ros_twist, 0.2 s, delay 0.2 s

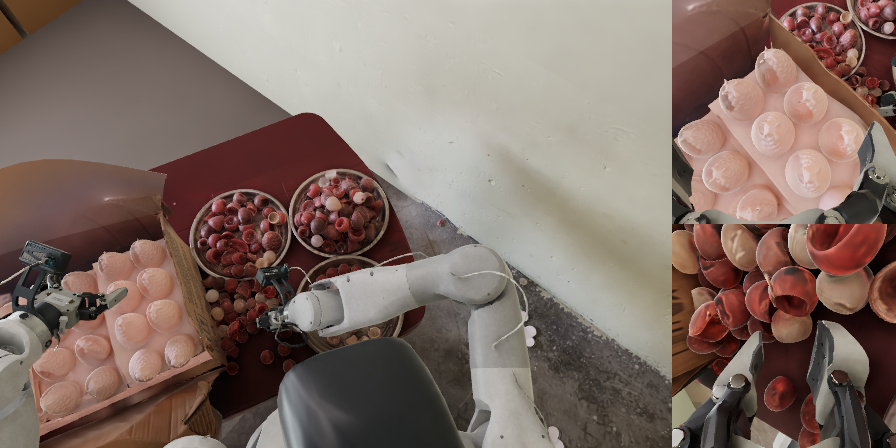R 327 173 33, 15 58 -80, 22 -81 -55, 34. L 360 439 342, 75 -30 -58, -39 -92 -2, 126. Camera 43 17 1169, 42 -3 -91, -9 -100 -1

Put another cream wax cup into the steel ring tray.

right_twist: {linear: {x: 0.002, y: 0.012, z: -0.013}, angular: {x: 0.00, y: 0.00, z: 0.00}}
right_gripper: {position: 0.034}
left_twist: {linear: {x: 0.000, y: 0.000, z: 0.000}, angular: {x: 0.00, y: 0.00, z: 0.00}}
left_gripper: {position: 0.126}
